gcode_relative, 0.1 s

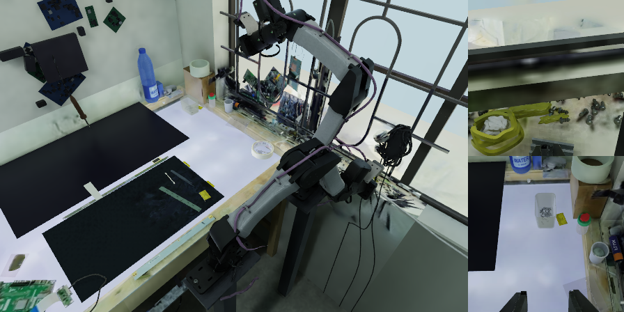R 368 -220 407, 81 0 -58, 1 -100 1, 20. L -140 -398 15, -16 -90 -40, -99 17 0, 0. Camera -330 493 856, 52 -51 -69, -70 -72 0

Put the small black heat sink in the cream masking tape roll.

T1 G91 G1 X0.0 Y0.0 Z0.0 A0.0 B0.0 C0.0 S19.8
T2 G91 G1 X0.0 Y0.0 Z0.0 A0.0 B0.0 C0.0 S0.5
